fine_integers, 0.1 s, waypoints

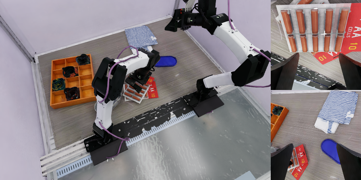R 324 -237 306, 83 39 -40, 28 -91 -31, 90. L 182 8 76, 23 18 -96, 60 -80 0, 84. Camera -265 248 873, 47 -21 -86, -42 -91 0
32395,-23695,30583,-23210,-1116,-14142,8988,18168,835,7551,-28622,-9486,-4228,8404

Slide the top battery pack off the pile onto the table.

32396,-23695,30588,-23209,-1116,-14144,8988,18127,895,7562,-28616,-9393,-4267,8372
